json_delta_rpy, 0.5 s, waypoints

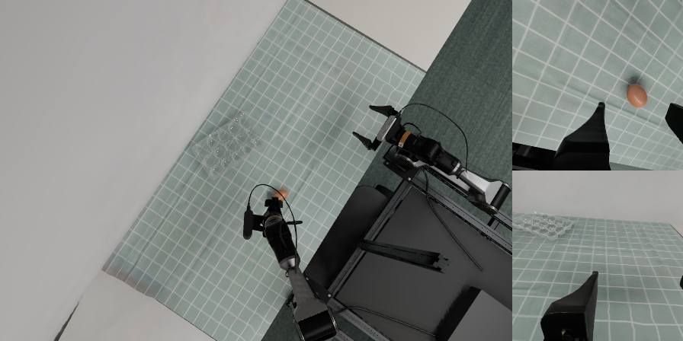R 171 -298 145, 92 0 -39, 4 -100 8, 100. L 251 127 127, 17 -18 -97, 49 -84 24, 69. Camera 270 183 1491, 7 -11 -99, -82 -57 0

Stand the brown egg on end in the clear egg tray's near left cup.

{"left": {"position": {"x": 22.1, "y": -62.4, "z": -51.3}, "rotation": {"roll": 4.6, "pitch": 21.3, "yaw": 26.2}, "grip": 0.68}}
